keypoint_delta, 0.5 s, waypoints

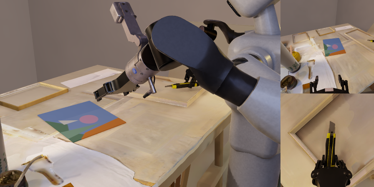R 238 458 1448, -32 94 -11, -34 0 94, 35. L -68 256 728, -45 59 67, 83 1 56, 71. Camera 512, 0 33 94, 100 0 0

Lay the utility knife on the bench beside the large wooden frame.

R560476460503499517517499445
